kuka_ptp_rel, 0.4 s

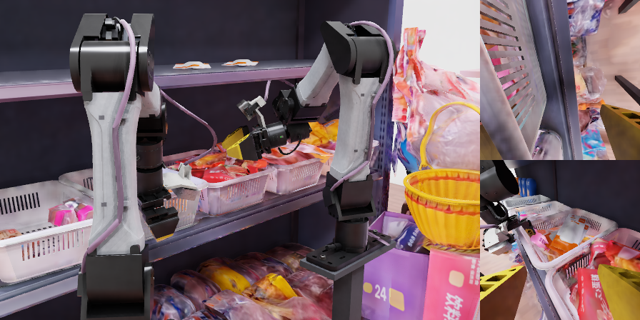R joints -24 84 43 -15 -74 -54, 324 -220 169, 53 82 -23, 84 -55 -2, 80. L joints -39 103 67 -40 -3 61, 295 21 57, 23 -12 -97, -96 15 -24, 94. Camera -482 489 412, 71 -66 -25, -68 -73 0

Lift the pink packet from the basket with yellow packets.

R: GRIP(79.8)
L: PTP_REL {A1 0.02, A2 0.03, A3 -0.06, A4 0.11, A5 0.04, A6 0.01}
L: GRIP(94.0)
